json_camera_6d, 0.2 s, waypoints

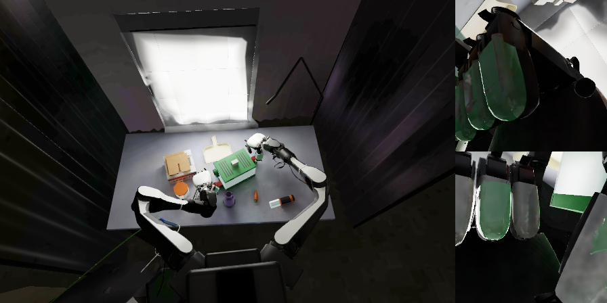R 148 22 1383, -55 71 44, 49 70 -52, 45, tips 47 106 71, 48 37 75, 23 73 8, 36 71 -7, 49 71 -22. L -79 175 1306, 58 2 82, -49 -80 36, 42, tips 27 -107 77, 27 -37 80, 18 -73 13, 35 -70 1, 50 -70 -13. Camera 1280, -2 -51 -86
{"right": {"position": [0.148, 0.022, 1.383], "rotation": [0.680, 0.069, 0.730, 0.486, 0.703, -0.519], "gripper": 0.045, "thumb": [0.047, 0.106, 0.071], "index": [0.048, 0.037, 0.075], "middle": [0.023, 0.073, 0.008], "ring": [0.036, 0.071, -0.007], "little": [0.049, 0.071, -0.022]}, "left": {"position": [-0.079, 0.175, 1.306], "rotation": [-0.656, 0.606, 0.449, -0.487, -0.795, 0.362], "gripper": 0.042, "thumb": [0.027, -0.107, 0.077], "index": [0.027, -0.037, 0.080], "middle": [0.018, -0.073, 0.013], "ring": [0.035, -0.070, 0.001], "little": [0.050, -0.070, -0.013]}}

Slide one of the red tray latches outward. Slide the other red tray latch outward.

{"right": {"position": [0.147, 0.029, 1.392], "rotation": [0.680, 0.075, 0.730, 0.484, 0.702, -0.523], "gripper": 0.052, "thumb": [0.047, 0.106, 0.071], "index": [0.048, 0.037, 0.074], "middle": [0.023, 0.073, 0.008], "ring": [0.036, 0.071, -0.007], "little": [0.049, 0.071, -0.022]}, "left": {"position": [-0.075, 0.179, 1.317], "rotation": [-0.658, 0.605, 0.448, -0.485, -0.796, 0.362], "gripper": 0.048, "thumb": [0.027, -0.107, 0.077], "index": [0.027, -0.038, 0.080], "middle": [0.018, -0.073, 0.013], "ring": [0.035, -0.070, 0.001], "little": [0.050, -0.070, -0.013]}}
